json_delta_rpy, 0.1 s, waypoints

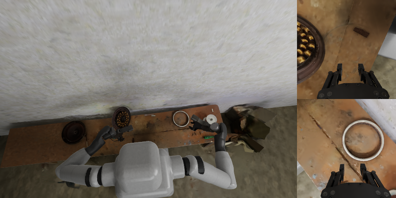R 289 -411 160, 34 43 -84, 80 -59 3, 35. L 251 180 167, 6 -18 -98, -95 -31 0, 34. Camera 43 -36 1393, 39 -3 -92, -10 -100 -1

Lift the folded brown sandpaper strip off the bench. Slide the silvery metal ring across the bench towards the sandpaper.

{"right": {"position": {"x": 4.8, "y": 7.6, "z": -14.0}, "rotation": {"roll": -4.4, "pitch": 3.1, "yaw": 7.2}, "grip": 0.46}, "left": {"position": {"x": 0.6, "y": -14.1, "z": -10.0}, "rotation": {"roll": 10.0, "pitch": 3.0, "yaw": -15.0}, "grip": 0.46}}
